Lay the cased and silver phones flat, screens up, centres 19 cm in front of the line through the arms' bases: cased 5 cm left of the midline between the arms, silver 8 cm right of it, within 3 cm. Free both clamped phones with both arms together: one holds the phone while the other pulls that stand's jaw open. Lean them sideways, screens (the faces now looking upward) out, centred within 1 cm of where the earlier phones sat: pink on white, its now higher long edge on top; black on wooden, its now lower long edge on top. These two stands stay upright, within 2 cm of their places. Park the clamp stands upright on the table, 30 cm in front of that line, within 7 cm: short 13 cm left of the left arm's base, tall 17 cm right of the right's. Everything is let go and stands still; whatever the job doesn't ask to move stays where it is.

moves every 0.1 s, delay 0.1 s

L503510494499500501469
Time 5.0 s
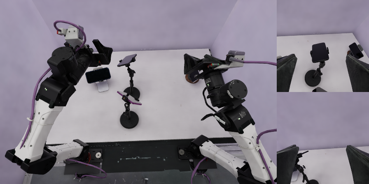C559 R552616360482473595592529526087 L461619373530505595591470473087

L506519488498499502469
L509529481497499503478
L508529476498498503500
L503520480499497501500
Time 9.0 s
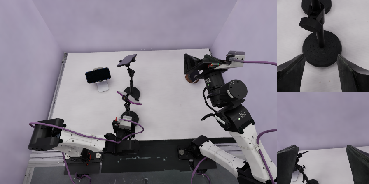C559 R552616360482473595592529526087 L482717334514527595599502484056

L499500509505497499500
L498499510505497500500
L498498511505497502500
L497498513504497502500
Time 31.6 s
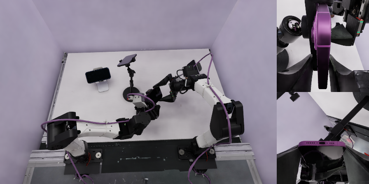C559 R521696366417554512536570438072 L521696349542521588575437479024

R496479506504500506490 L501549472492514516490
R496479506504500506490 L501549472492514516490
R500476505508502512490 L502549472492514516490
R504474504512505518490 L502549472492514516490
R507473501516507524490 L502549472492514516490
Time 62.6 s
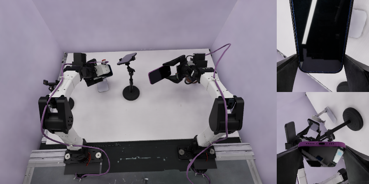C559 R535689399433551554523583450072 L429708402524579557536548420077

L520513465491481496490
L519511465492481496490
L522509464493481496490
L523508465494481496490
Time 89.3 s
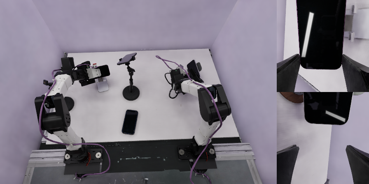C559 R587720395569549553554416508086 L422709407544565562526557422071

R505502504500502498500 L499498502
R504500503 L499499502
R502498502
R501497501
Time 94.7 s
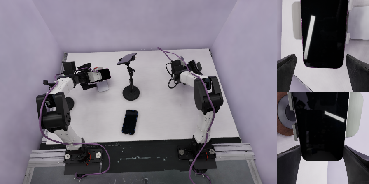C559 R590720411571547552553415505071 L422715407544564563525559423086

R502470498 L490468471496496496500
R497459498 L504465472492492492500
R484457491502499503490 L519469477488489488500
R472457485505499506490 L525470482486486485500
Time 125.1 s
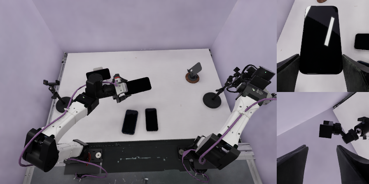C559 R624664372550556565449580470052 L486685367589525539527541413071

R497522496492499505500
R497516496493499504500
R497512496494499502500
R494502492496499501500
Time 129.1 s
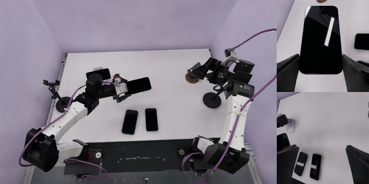C559 R571662375458538583583553517086 L486685367589525539527541413071

R475487502515474483500
R475489501515474484500
R474491501514473485500
R474492501515473485500
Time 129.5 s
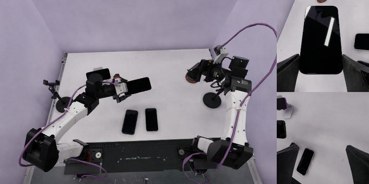C559 R564663377444538574582536544086 L486685367589525539527541413071

R474492501515474486500
R474493501515474486500
R474492501515474486500
R475492502515474486500
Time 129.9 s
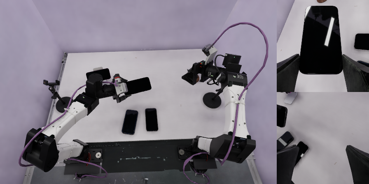C559 R557666377433540562573520565086 L486685367589525539527541413071

R475494501515474487500
R475496500515475487500
R475497500515475487500
R475497501515475487500
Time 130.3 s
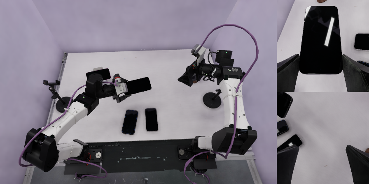C559 R551668378426545550558504582086 L486685367589525539527541413071

R475497502515475487500
R476499502515475487500
R477500501515476487500
R478501500514476487500
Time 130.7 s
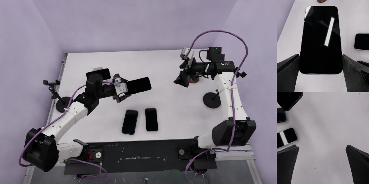C559 R544671379421549537536488593086 L486685367589525539527541413071

R480502501514477487500
R480503501514477487500
R480505500513477487500
R478505498513476487500
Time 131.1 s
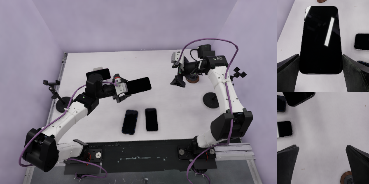C559 R537675379420555524511475596086 L486685367589525539527541413071

R477505497513476488500
R475505496512476489500
R474506495512477490500
R473505495509483492500
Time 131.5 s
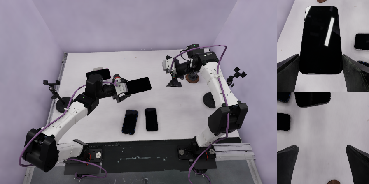C559 R530679378423562511485465593086 L486685367589525539527541413071

R474504496507489495500
R477501497505494497500
R481501500504497499500
R486501502
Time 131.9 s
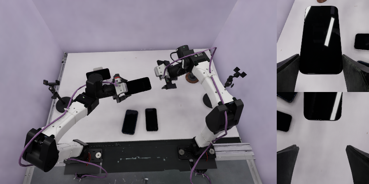C559 R523681376425566504471462588086 L486685367589525539527541413071

R488502502
R489502501
R488502500
R488502500
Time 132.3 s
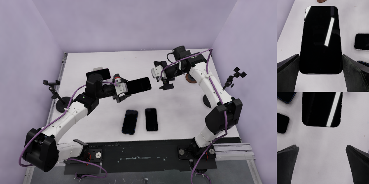C559 R519682376426567504468459586086 L486685367589525539527541413071

R488501500
R488500500
R491500500
R494499500
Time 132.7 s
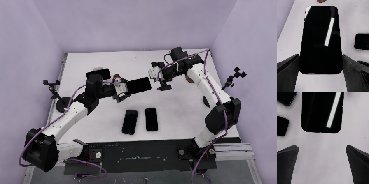C559 R517684376426567504468459586086 L486685367589525539527541413071

R496498500
R497497500
R497497500
R497497500
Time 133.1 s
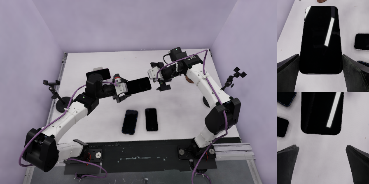C559 R516684376426567505469460586086 L486685367589525539527541413071

R497497499
R497497499
R499498499
hold
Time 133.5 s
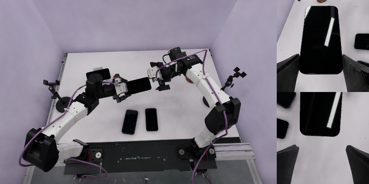C559 R515684376425566505470460587086 L486685367589525539527541413071

hold
hold
R501498500
R501498500
R501498500
R500498500
R500498500
R500498500
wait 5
R495502498500501501500
R490504497
R486506495499502503500
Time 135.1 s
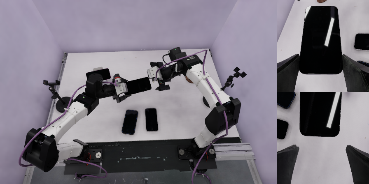C559 R515684376425566505470460587086 L486685367589525539527541413071

R483507495499502503500
R484506497499503503500
R484504499500502502500
R488501501
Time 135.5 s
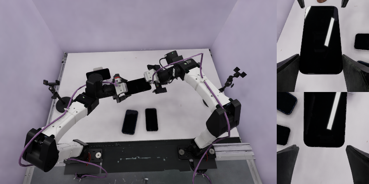C559 R511686373424565505472460587086 L486685367589525539527541413071

R490501501
R491502501
R491503500
R490504499
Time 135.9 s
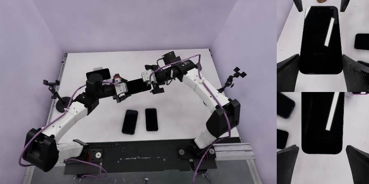C559 R508685373423564506472459587086 L486685367589525539527541413071

R490504499
R493505500
R494505500
R495505501
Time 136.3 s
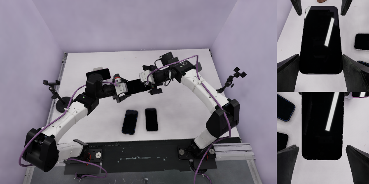C559 R506685372423564506472458587086 L486685367589525539527541413071

R495505501
R496505501
R497505501
R498505501
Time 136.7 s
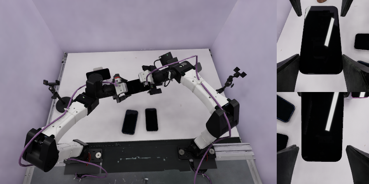C559 R505685372423564507473458587086 L486685367589525539527541413071

R498505501
R498505501
R498505501
R498505501
R499504501
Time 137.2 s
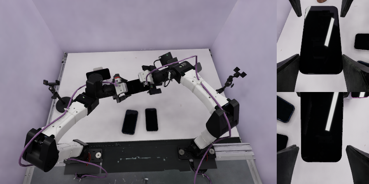C559 R505685372423564507473458587086 L486685367589525539527541413071

R499504501
R500504501
R500504501
R500503501
R500502500
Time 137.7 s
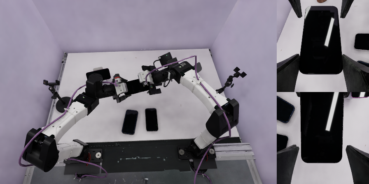C559 R504686372423564507473459587086 L486685367589525539527541413071

hold
hold
hold
R500499500500500500460
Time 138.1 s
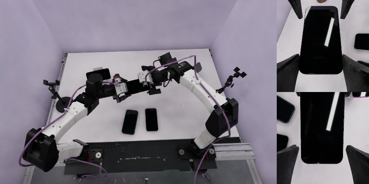C559 R504686373423564507473459587086 L486685367589525539527541413071

R500499500500500500460
R500499500500500500460
R500499500500500500460
R500499500500500500460
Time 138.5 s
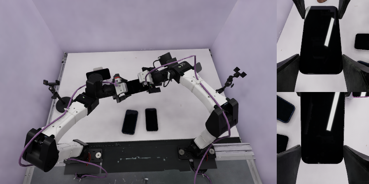C559 R504686373424564507473459587072 L486685367589525539527541413071

R500499500500500500460
hold
hold
L500500499500500500516
L500500499500500500516
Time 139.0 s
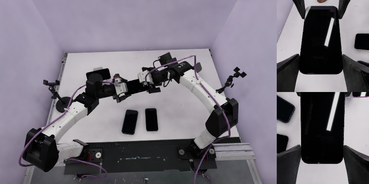C559 R504686373424564507473459587072 L486685367589525539527541413071

L500500500500500500515
R499498500
R499496500 L499502499
R498495500 L500502499
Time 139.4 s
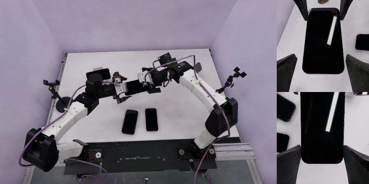C559 R505688373425565506473460588072 L486684367589524539527542413086

R498495500 L500502499
R498495500 L500502499
R499496500 L499502499
R499496500 L492500496
R499496500 L485499494
R499496500 L474496487
R499496500 L465495484
R499496500 L472500484
R499497499 L476506483497503502500
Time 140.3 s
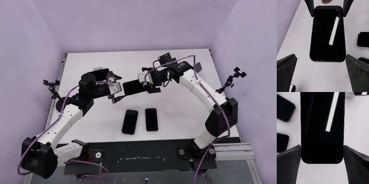C559 R505687373424565506473460588072 L478679366588522543530544415086

R499497499 L481512482495504503500
R499497499 L480514483494504503500
R499497499 L480511485495503502500
R499497499 L487510485495503502500
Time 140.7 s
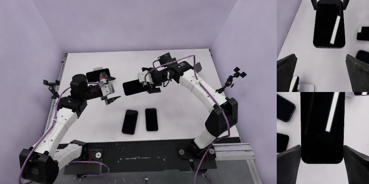C559 R505687373424565506473460588072 L472678363588522543530544416086

R499497499 L491509487496504501500
R499497500 L493508488496503501500
R500497500 L492506490497503501500
R500497500 L492505490497502501500
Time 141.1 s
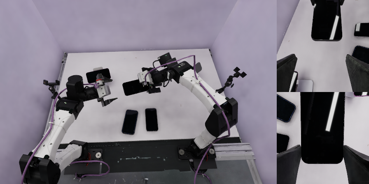C559 R504687373424565506473460588072 L468678361588523542529543415086

R500498500 L492504490497503501500
R500498500 L492503490497503500500
L495504492498503500500
L497505493498503500500
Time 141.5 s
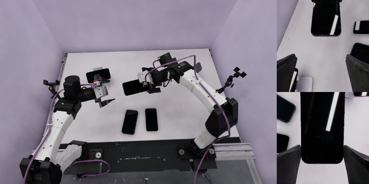C559 R504687372424565506473460588072 L466678360587524542529543415086

L500505493498503500500
L500506494497502500500
L500505495497502500500
L500505495497502500500
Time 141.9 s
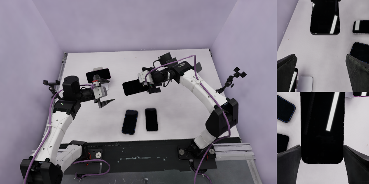C559 R504687372424564506473460588072 L465678359588524541528543414086

L500505496
L500504498
L500503499
hold
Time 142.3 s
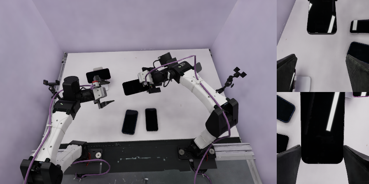C559 R504687372424564506473459587072 L465679358588525540527542413086

hold
hold
hold
R505501504501504499490
R509503508502507497490
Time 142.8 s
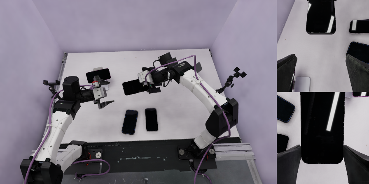C559 R504687373424564507473459587072 L465679358589525539527541413086

R517505514504513496490
R525509518505518494490
R533513524505524492490
R537514529506527491490
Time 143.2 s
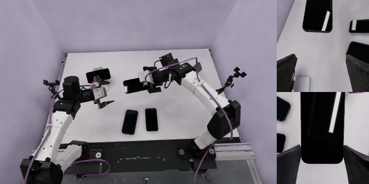C559 R506686374425564514479456587072 L465679358589525539527541413086

R542515534508530490490
R545515536508532490490
R546514536509533490490
R546512536510533491490
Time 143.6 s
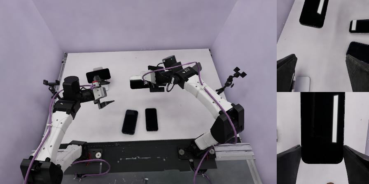C559 R515689380434568533494452587072 L465679358589525539527541413086

R547511535511533491490
R549510534511534491490
R550508534512534491490
R551506534513535492490
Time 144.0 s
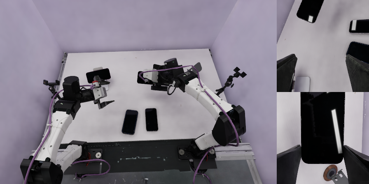C559 R524693387450569552511445583072 L465679358589525539527541413086

R552506532514535492490
R553505530514535492490
R554503529515535492490
R555502528515535492490
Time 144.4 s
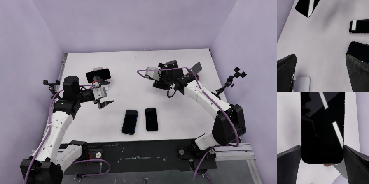C559 R534697394468566568526437574072 L465679358589525539527541413086

R556503527515536492490
R556506526514536492490
R556509525514536492490
R557512523513536492490
